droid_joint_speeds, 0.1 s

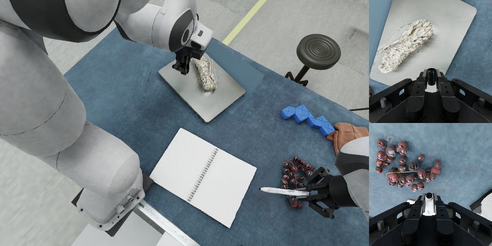R joints 12 -15 -20 -169 23 139 -8, 268 -227 105, -18 36 -91, -90 -45 0, 13. L joints 6 2 1 -150 -5 153 48, 433 298 109, 1 -4 -100, -99 -15 -1, 15. Camera 0 -6 802, 34 24 -91, 57 -82 -1

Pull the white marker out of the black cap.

[-0.24, 0.13, -0.25, -0.02, -0.30, -0.08, -0.48, 1.00, 0.00, 0.22, 0.05, 0.12, 0.07, 0.09, -0.01, 1.00]
